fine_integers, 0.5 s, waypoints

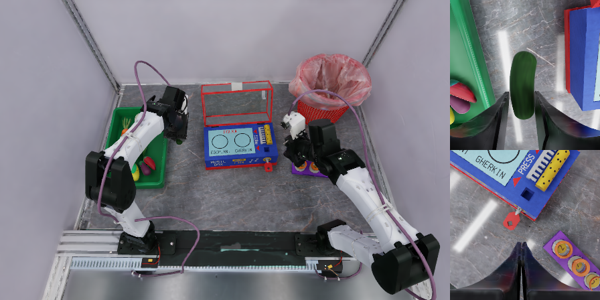R 263 -170 187, 59 49 -64, 63 -78 -1, 0. L 358 205 133, 41 -3 -91, -9 -100 -1, 28. Camera -159 7 949, 49 3 -87, 1 -100 -3
26250,-17049,18744,-24606,-8687,-11430,0,35773,20494,13281,30549,-1458,6643,2805

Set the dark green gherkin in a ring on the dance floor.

26237,-17053,18737,-24605,-8686,-11430,0,37017,543,18241,28636,-6737,7189,896
